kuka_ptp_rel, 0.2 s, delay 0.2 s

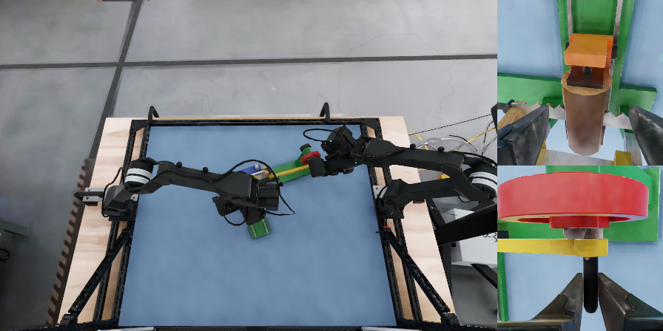R joints -33 66 31 -25 -13 45, 112 -215 82, 8 54 -84, 28 -81 -51, 10. L joints -5 126 105 -67 -19 65, 21 25 94, 32 -8 -95, -32 93 -18, 57. Camera -301 10 1031, 42 1 -91, 0 -100 -1

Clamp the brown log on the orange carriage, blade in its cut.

R: GRIP(2.8)
L: PTP_REL {A1 -0.57, A2 -0.37, A3 2.02, A4 -2.60, A5 -0.03, A6 -0.61}
L: GRIP(58.2)
